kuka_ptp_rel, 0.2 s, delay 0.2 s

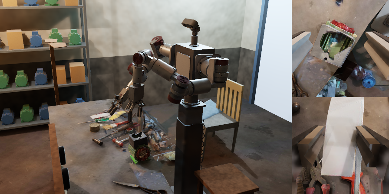R joints 154 -96 -123 -68 4 87 49, 547 -60 116, 69 12 -71, 6 -99 -11, 41. L joints -3 59 -27 -64 -83 108 11, 502 351 240, 5 -8 -100, -87 -50 0, 67. Camera 943 1736 899, -32 -88 -34, -94 35 0

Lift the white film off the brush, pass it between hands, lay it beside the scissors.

R: PTP_REL {A1 1.21, A2 1.97, A3 -1.05, A4 -2.40, A5 4.35, A6 -0.09, A7 -3.49}
R: GRIP(35.1)
L: GRIP(65.6)
